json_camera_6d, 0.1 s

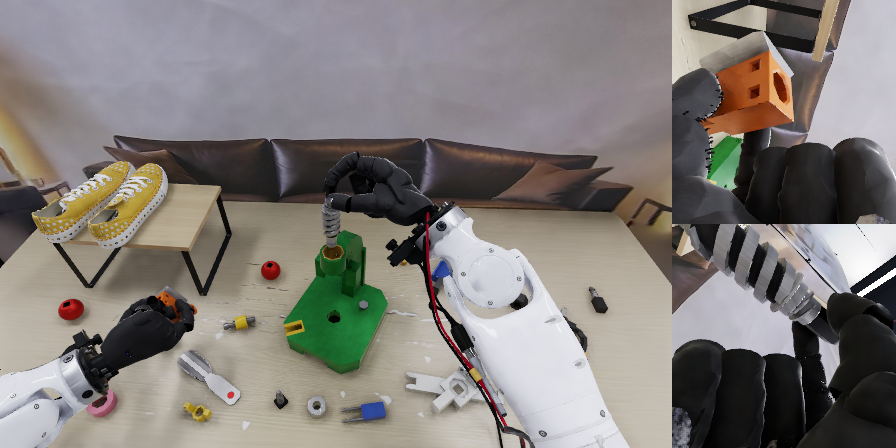R -9 -47 513, -97 4 -25, 21 67 -71, 14, tips -37 -137 192, -18 -151 190, -42 -128 96, -29 -131 86, -8 -124 83. L -304 162 667, 3 -5 100, 75 -66 -5, 29, tips -17 134 201, -11 166 186, -28 134 93, -16 135 89, 2 128 78. Camera 686, -1 -73 -69
{"right": {"position": [-0.009, -0.047, 0.513], "rotation": [-0.140, 0.741, 0.657, 0.212, 0.670, -0.711], "gripper": 0.014, "thumb": [-0.037, -0.137, 0.192], "index": [-0.018, -0.151, 0.190], "middle": [-0.042, -0.128, 0.096], "ring": [-0.029, -0.131, 0.086], "little": [-0.008, -0.124, 0.083]}, "left": {"position": [-0.304, 0.162, 0.667], "rotation": [-0.657, -0.753, -0.018, 0.753, -0.656, -0.052], "gripper": 0.029, "thumb": [-0.017, 0.134, 0.201], "index": [-0.011, 0.166, 0.186], "middle": [-0.028, 0.134, 0.093], "ring": [-0.016, 0.135, 0.089], "little": [0.002, 0.128, 0.078]}}

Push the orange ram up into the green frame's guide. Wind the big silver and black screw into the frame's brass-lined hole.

{"right": {"position": [-0.009, -0.047, 0.513], "rotation": [-0.140, 0.741, 0.657, 0.212, 0.670, -0.711], "gripper": 0.000, "thumb": [-0.037, -0.137, 0.192], "index": [-0.018, -0.151, 0.190], "middle": [-0.042, -0.128, 0.096], "ring": [-0.029, -0.131, 0.086], "little": [-0.008, -0.124, 0.083]}, "left": {"position": [-0.292, 0.154, 0.670], "rotation": [-0.535, -0.843, -0.055, 0.843, -0.530, -0.092], "gripper": 0.000, "thumb": [-0.017, 0.134, 0.200], "index": [-0.011, 0.166, 0.186], "middle": [-0.028, 0.134, 0.093], "ring": [-0.016, 0.135, 0.089], "little": [0.002, 0.128, 0.078]}}
